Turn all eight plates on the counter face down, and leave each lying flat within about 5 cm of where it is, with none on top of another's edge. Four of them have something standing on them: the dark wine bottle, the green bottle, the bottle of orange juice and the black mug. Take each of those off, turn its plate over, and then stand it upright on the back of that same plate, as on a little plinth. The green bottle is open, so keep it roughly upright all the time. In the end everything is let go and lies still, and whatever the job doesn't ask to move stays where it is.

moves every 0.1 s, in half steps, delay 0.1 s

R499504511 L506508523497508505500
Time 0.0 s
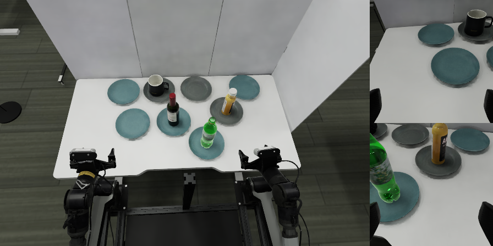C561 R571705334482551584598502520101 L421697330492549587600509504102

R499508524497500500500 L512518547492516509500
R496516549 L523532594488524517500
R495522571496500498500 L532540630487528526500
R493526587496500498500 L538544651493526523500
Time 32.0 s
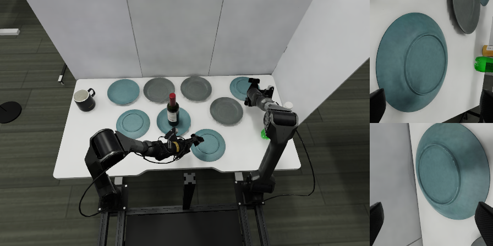C561 R593737435508563578494578438094 L516738354568563538564424512093

R362510461476470501493 L442488510584572558500
R359520464477468500493 L437482514590572559500
R358530469479470499493 L423466528593562559491
R359532476482470496500 L409450539594552558491
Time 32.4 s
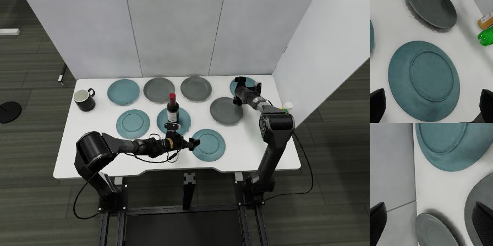C561 R571733432495567574504574433087 L510731358568559543573452451092

R360534481483470498495 L393436559574524548486
R363542481485470497500 L383428572554500539490
R373552481483472495500 L382428580524480530490
R380558480483474495500 L389430585503468523494
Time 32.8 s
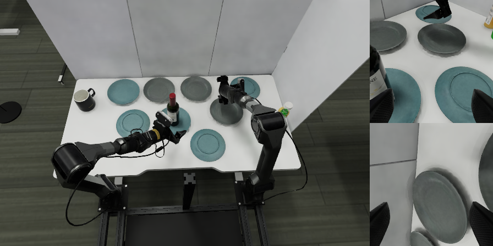C561 R548731432483567572515574435081 L495715368563550560571495430075

R407554482483480495500 L413448577488468517500
R430552482486484496500 L434466562484476515500
R462550481486492496500 L460496534484486512500
R482548481486496496500 L479514512486494508500
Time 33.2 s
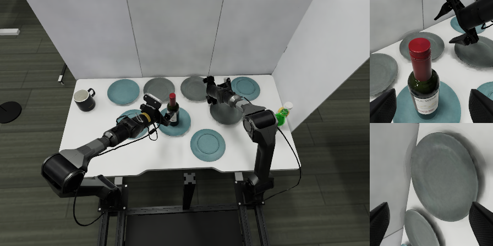C561 R533733433476567570523574437081 L483702382549553569581502441071

R495546481486498496500 L489526499487496506500
R498544481486498496500 L492528496488498504500
R499544483486498496500 L492528496489498506500
R499544483486498496500 L495526497489498506500
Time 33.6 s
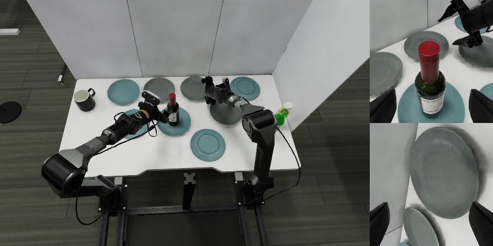C561 R532733432475568569524574437081 L482701383548554569582501442071

R498538484486500496500 L495524497491498505500
R497526487490500497500 L496518498494500502500
R499512493 L497510500
L498508501
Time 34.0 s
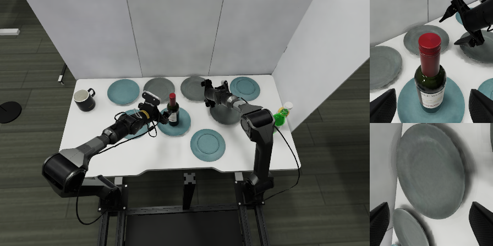C561 R532738430476572565524569432081 L481703382547557567582501443071

L500506500
L499504498
hold
hold
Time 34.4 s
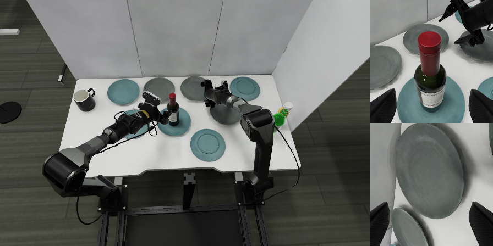C561 R532738430476572565525569432081 L481704382547558567582501442071

hold
hold
hold
hold
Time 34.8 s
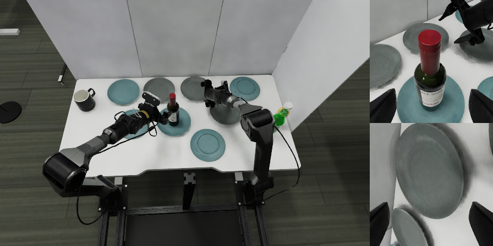C561 R532738430476572565525569432081 L481704382547558567582500443071

hold
R497518505 L514506524500498500500
R490538510502498499500 L527514547
R486558521 L543518573
R484564528 L554516587
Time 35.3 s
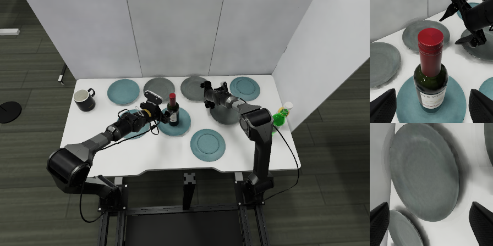C561 R532743430476573564525568431081 L483707386546560566582500443071

R482552535 L549508578506498498481
R480540536 L540502563506498498481
R480520539 L524496540505498496469
R481506541 L515492522506500498477
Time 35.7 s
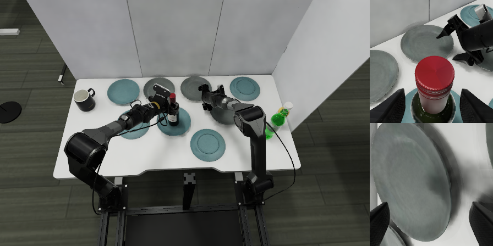C561 R530753435477574564526568431081 L490711397545560566583500444048

R483498536 L510490513504500499470
R484502528 L507490509504500499481
R490502516 L507480509503500498485
R493504508 L507472509504500499485
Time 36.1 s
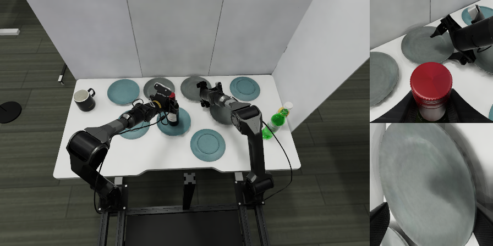C561 R528753441476572565525569433081 L490711398545560567583500444029

R496500498500500500477 L506448508504500499485
R498498494500500500477 L504424505
R498496491500500500469 L492418486508502497490
R498494488500498500480 L482412471511502494490
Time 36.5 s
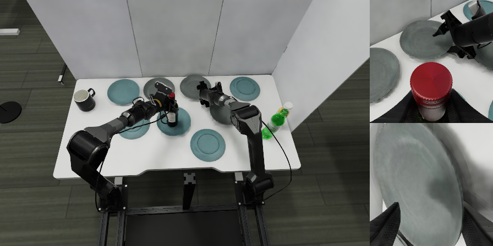C561 R528754441477573565525569432054 L489711397542565564583501444029

R500490487501498502471 L472410451515502490490
R500482487504498502480 L466408440520500487490
R500476490505500503471 L459418433522500485490
R499470496507500502480 L459432428519500485490
